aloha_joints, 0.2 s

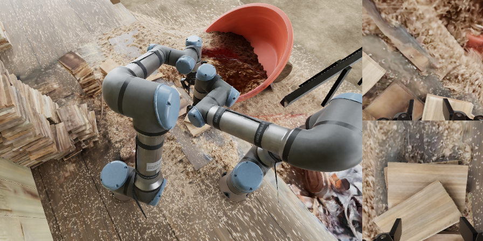R joints -43 -81 -128 -60 90 190, 356 -87 103, 1 1 -100, -58 81 1, 78. L joints -108 -114 -91 -75 83 -8, 500 -67 84, -20 -6 -98, -15 -98 9, 42. Camera -181 16 984, 48 -2 -88, 1 -100 2
[-1.886, -1.992, -1.589, -1.309, 1.453, -0.148, 0.48, -0.757, -1.415, -2.240, -1.046, 1.575, 3.323, 0.89]

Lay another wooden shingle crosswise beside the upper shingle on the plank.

[-1.908, -1.995, -1.583, -1.329, 1.444, -0.096, 0.48, -0.734, -1.386, -2.258, -1.065, 1.569, 3.416, 0.89]
